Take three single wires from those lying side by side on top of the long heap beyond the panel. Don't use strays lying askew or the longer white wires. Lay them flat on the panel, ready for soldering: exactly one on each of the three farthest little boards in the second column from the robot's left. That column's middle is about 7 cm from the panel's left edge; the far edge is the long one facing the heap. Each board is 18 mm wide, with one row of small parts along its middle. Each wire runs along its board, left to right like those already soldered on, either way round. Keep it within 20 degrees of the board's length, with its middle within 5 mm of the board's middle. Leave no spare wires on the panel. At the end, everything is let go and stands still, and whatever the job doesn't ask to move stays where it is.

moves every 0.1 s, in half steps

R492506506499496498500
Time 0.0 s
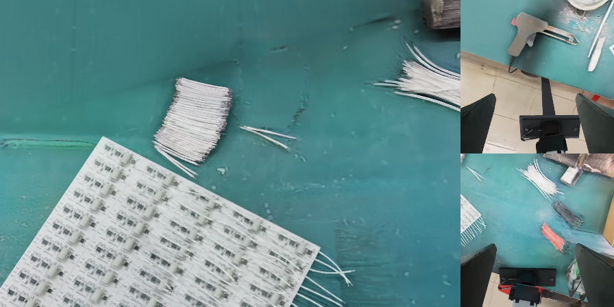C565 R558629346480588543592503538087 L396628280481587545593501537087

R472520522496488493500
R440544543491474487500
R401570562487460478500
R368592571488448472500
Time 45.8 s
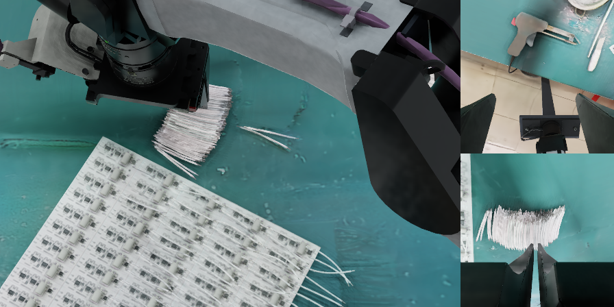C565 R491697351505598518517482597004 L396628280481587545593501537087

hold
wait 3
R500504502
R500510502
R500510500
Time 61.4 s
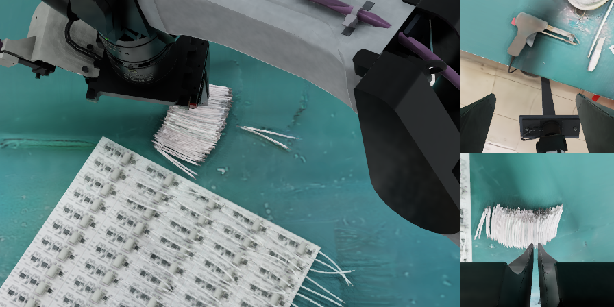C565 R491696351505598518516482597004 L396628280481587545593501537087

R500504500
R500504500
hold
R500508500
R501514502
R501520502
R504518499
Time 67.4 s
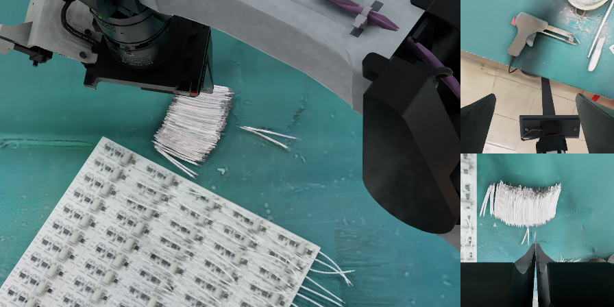C565 R492688350508598515516483597000 L396628280481587545593501537087

R490468500506500508500
R496472501504500507500
R497472503505500505500
R498474501505500505500
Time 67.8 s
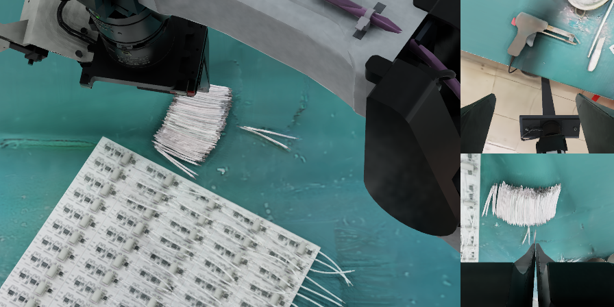C565 R491687350506598516516483597000 L396628280481587545593501537087

R497480503503500505500
R500490500
R500498500
hold
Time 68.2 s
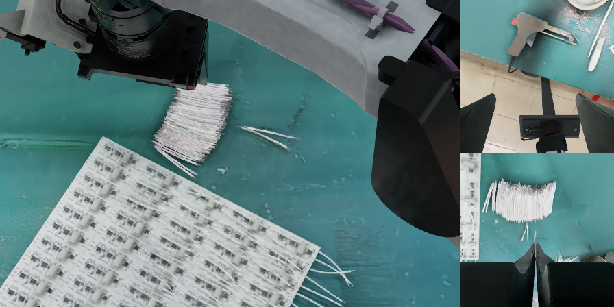C565 R491684350504598518517482597000 L396628280481587545593501537087

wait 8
R493512486505508497500
R484520473507516496500
R472536452510524494500
R468548443512526495500
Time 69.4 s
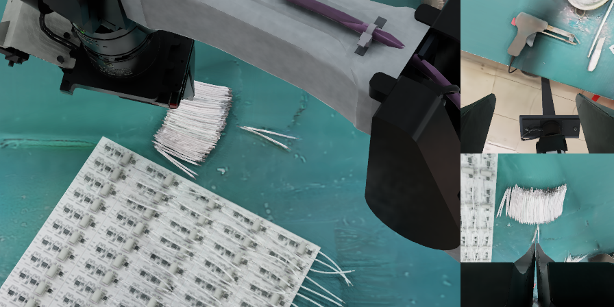C565 R486684345504598521522479595000 L396628280481587545593501537087

R480552456510524492500
R494562464507524487500
R499564477507526487500
R501572480508524485500
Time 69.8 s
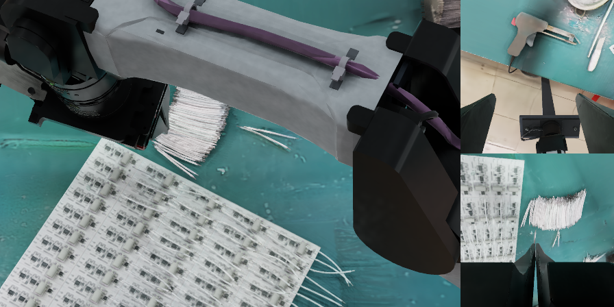C565 R482687338505597524532475592000 L396628280481587545593501537087

R503572480506518485500
R506568485505518487500
R509562490505518487500
R512562493506518485500
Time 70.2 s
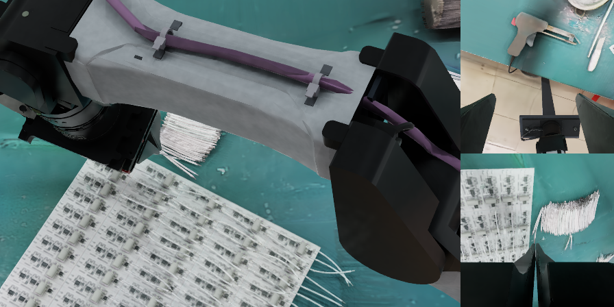C565 R481691336508596527538472588000 L396628280481587545593501537087

R512564495506518485500
R512556495503512486500
R511552497505512487500
R511550498505512489500
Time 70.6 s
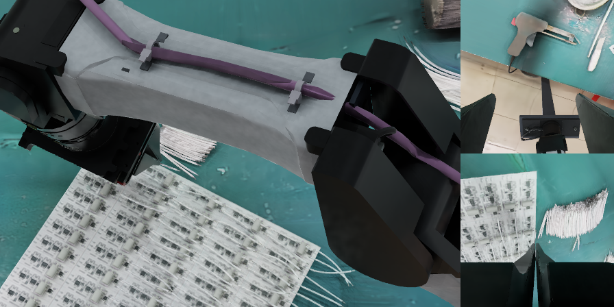C565 R481694335512595528543470585000 L396628280481587545593501537087

R510552500505510487500
R510548500503508488500
R510542500503504488500
R510536500502502490500
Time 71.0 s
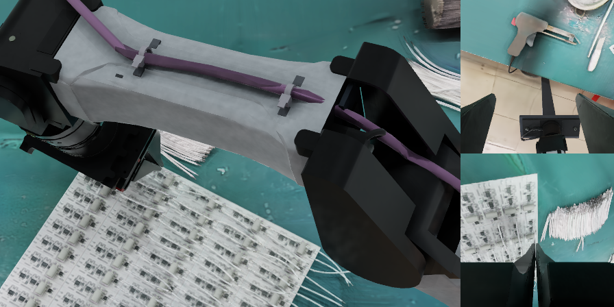C565 R481696335514595528546469583000 L396628280481587545593501537087

R508534502502502490500
R510534500502502490500
R508532500502500490500
R506522499501500494500
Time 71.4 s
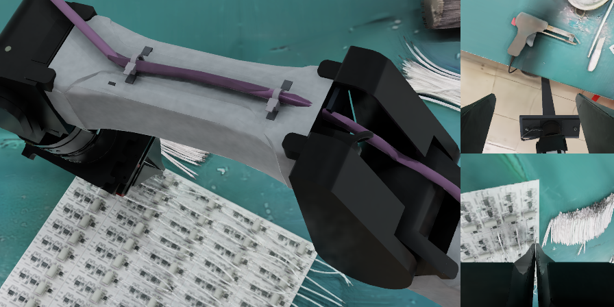C565 R481699335516594529545467583000 L396628280481587545593501537087

R506512499
R506506499
R504504499
hold
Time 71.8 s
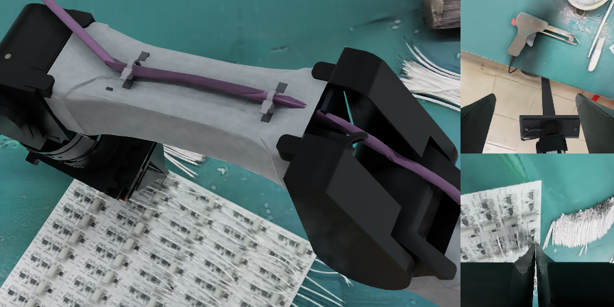C565 R482701335518594529545466583000 L396628280481587545593501537087

hold
hold
hold
R500498502500500500514
R500496502500500500510
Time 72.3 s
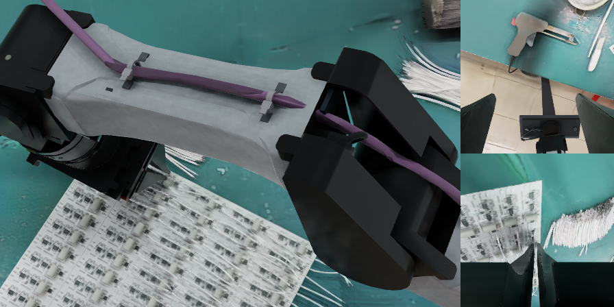C565 R482701335518594529544465583007 L396628280481587545593501537087

R500496502500500500507
R496498499
hold
R496498499
R492482500501500506500
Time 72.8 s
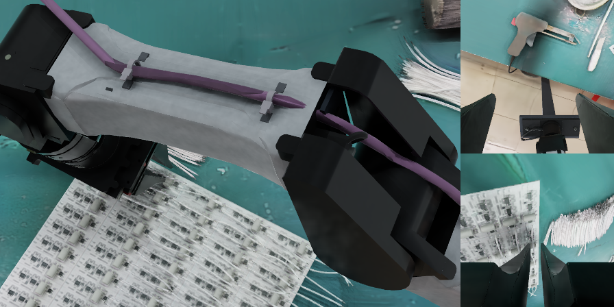C565 R482701335518594530544465583011 L396628280481587545593501537087

R489466502503500511500
R487446503504500515500
R486426505508500518500
R493414502508500518500
R500404498506500518500
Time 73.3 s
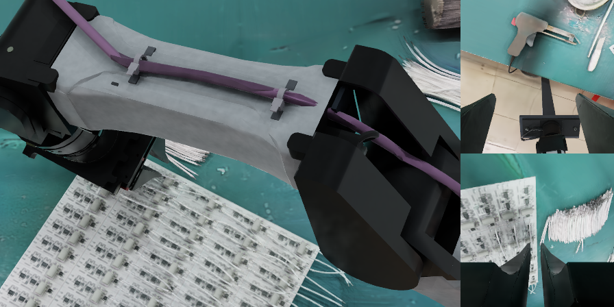C565 R481696335515594531546466582011 L396628280481587545593501537087

R510408494505500514500
R516418492504500509500
R514438493502500507500
R509456496502500507500
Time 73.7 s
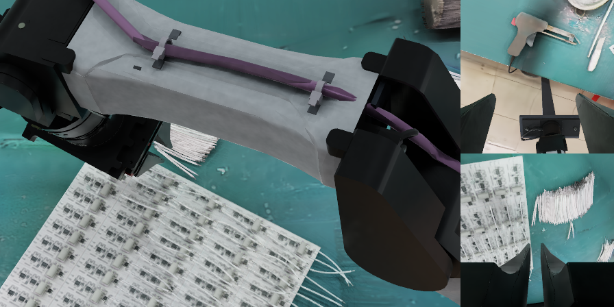C565 R483689335512594532546466582011 L396628280481587545593501537087

R505464497502500507500
R507466498502500507500
R507466498502500507500
R507466498502500507500
R502470499502500507500
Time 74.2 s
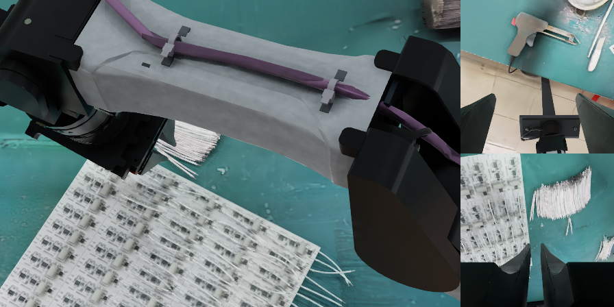C565 R483686334511594532547466582011 L396628280481587545593501537087

R500480500
R500496500
R502506499
R502506499
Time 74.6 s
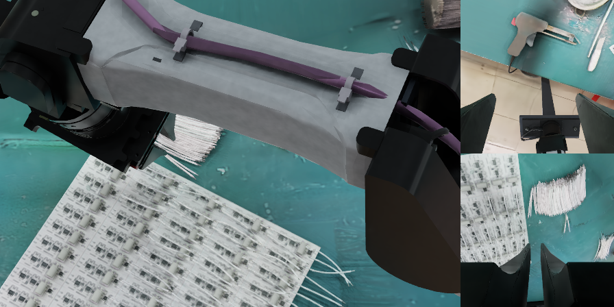C565 R483684334510594533547467581011 L396628280481587545593501537087

R500504500
hold
hold
hold
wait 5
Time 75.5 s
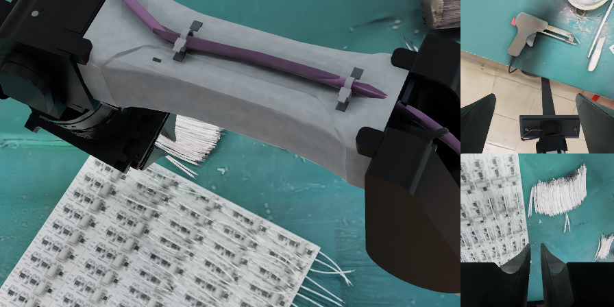C565 R483684334510594533547467581011 L396628280481587545593501537087

hold
R500504500
R500506500
R502506500
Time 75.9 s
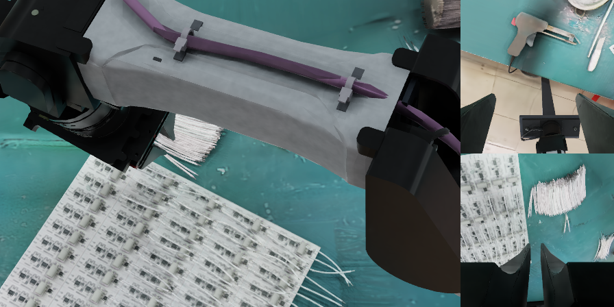C565 R483684334509594533548467581011 L396628280481587545593501537087

done
